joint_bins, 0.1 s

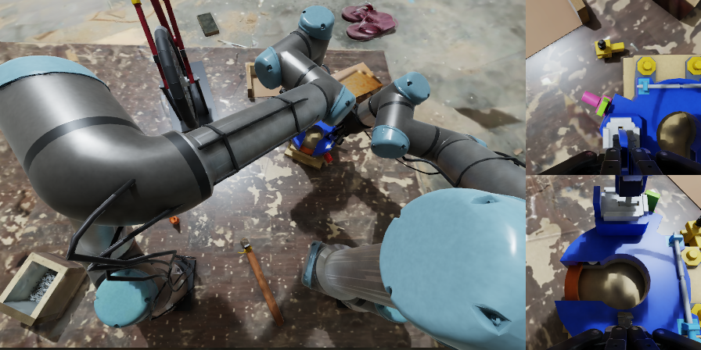R joints 69 -88 126 -130 -70 97, 483 -246 113, 16 31 -94, 89 -46 0, 0. L joints 41 -61 79 -110 -90 -201, 554 -122 161, 1 -2 -100, -46 -89 1, 8. Camera 82 12 780, 36 -3 -93, -1 -100 2

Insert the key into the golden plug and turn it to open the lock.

128 128 128 128 128 128 1 128 128 128 128 128 128 0
